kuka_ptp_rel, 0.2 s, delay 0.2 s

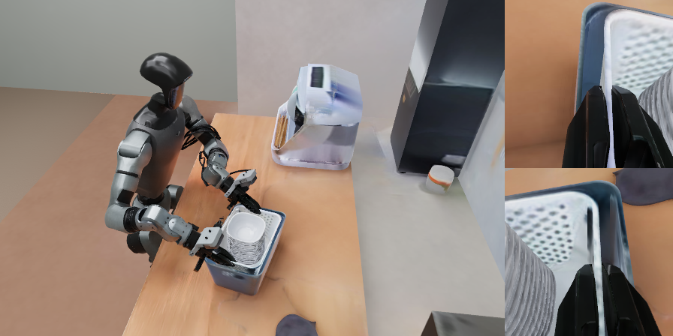R joints -15 -49 -29 -9 64 57 -1, 332 -308 106, 86 4 -51, -8 -97 -21, 4. L joints -66 -3 -51 11 -72 18 75, 348 -108 106, 85 -18 -50, -9 -98 20, 4. Camera 556 -893 900, -22 76 -61, 96 28 0

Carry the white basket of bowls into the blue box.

R: PTP_REL {A1 0.06, A2 0.16, A3 0.12, A4 -0.24, A5 0.07, A6 -0.05, A7 -0.31}
R: GRIP(0.0)
L: PTP_REL {A1 -0.36, A2 -0.32, A3 0.13, A4 0.78, A5 -0.14, A6 0.03, A7 0.07}
L: GRIP(0.0)
